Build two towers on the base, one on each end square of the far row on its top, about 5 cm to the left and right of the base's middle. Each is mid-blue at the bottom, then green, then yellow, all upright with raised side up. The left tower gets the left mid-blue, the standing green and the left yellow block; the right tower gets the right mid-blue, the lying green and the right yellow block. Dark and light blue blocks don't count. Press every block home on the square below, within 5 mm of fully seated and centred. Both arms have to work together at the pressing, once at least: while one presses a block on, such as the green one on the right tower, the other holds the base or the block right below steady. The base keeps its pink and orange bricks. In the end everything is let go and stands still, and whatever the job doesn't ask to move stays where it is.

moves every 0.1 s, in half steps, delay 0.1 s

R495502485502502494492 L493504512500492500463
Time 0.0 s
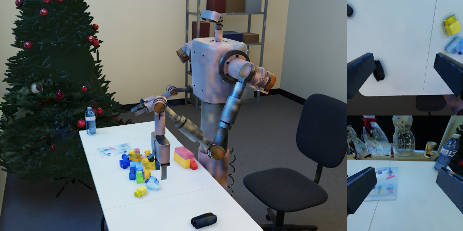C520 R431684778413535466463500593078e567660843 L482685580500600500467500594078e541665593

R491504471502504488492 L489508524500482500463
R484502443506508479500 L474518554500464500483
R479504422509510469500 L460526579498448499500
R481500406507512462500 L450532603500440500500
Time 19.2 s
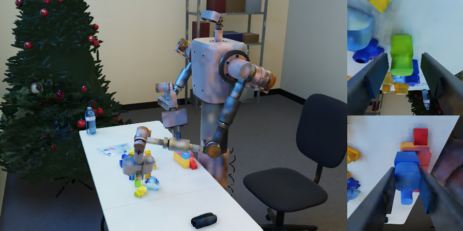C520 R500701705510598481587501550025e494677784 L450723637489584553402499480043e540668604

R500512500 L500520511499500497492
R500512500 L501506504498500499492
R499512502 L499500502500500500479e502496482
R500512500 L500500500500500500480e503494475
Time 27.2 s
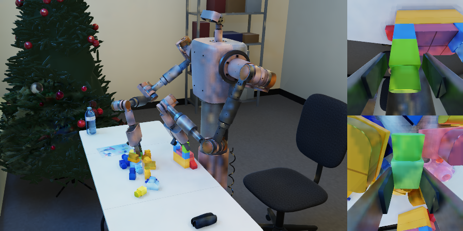C520 R448718699520598496517500599030e461657778 L513703685545585527450499586046e537669617

R508386507500486511490 L463434480
R521402518499464525490 L457454465497520508495
R533428527498442540490e497500509 L453482453495540515495
R539460533496436545490e507518528 L448506438492556523500
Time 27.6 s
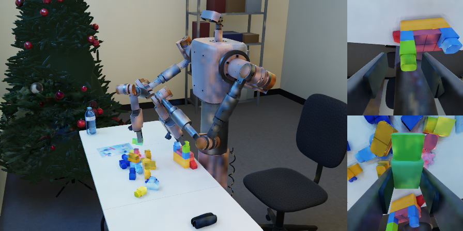C520 R450698701507600499498502600030e456653779 L505694679544587522458498591044e529663615

R543480533490438545490 L446520431490568526500
R546492532484436543490 L443524428493572530500
R547496530480434542490 L444526426497572531500
R547498528476436538490e526540603 L446526427502570530500e512500455
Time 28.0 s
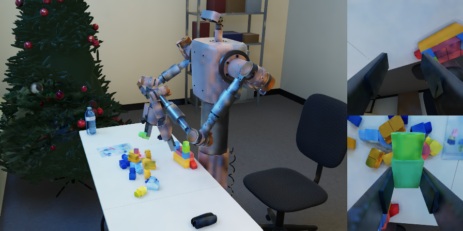C520 R459693708477596487451501587030e457657790 L494697666531595499511497599043e520654608

R549500522472436535490e543546622 L448528428507570528500e530514453
R553500517466438528490 L449528430512568526500
R559498513463438525490 L449528430513568524500
R557500512462440522490e558496681 L446526427517568523500e550504420
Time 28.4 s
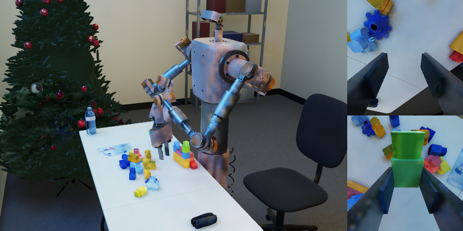C520 R470693710469582452416500554030e463662817 L482703652509599496562498579043e525654594

R557502508460438517490e570484681 L448526428520568520500e562514429
R562506506459440506490 L449526428522566515500
R560502499457440501490 L450526426523568513500
R557504495456440497490e515456576 L448526426527568508500e532490454
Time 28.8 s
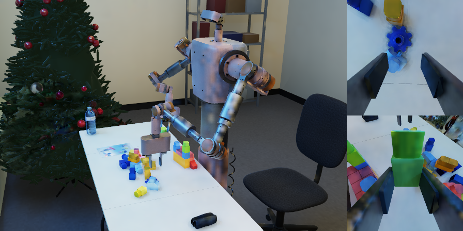C520 R484691710493558419400498507030e471656849 L471708639496599511595500532043e533652579

R560506492458440491490e555514535 L450526426526566503500e512492479
R561506484452436485490e584558499 L448526428528564500500
R563504478442428477490e593588460 L449526428527566495500
R548502475441438476490e594592447 L450522433525560490500
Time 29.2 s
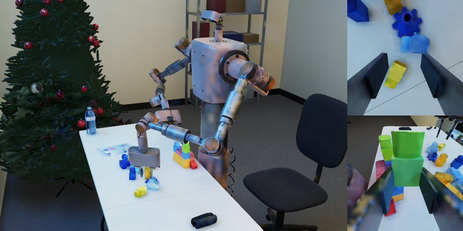C520 R496696710526547416405498470030e476656854 L460715620509594532596501471043e531645574

R533498474441452474490e590588439 L454520439521554489500
R517484476449470477490e580572450 L466512460514538490500
R500480483466488483490e564550466 L478508473508522490500
R495492492491502488490 L487502489504510495500
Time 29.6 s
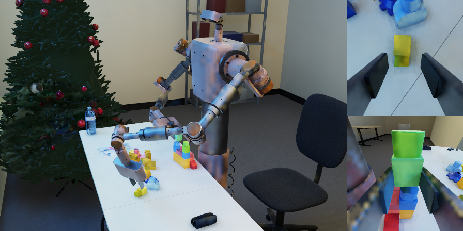C520 R501697708548524416414497450030e485665849 L454719611525589538582501443043e516635581

L496498499
hold
hold
hold
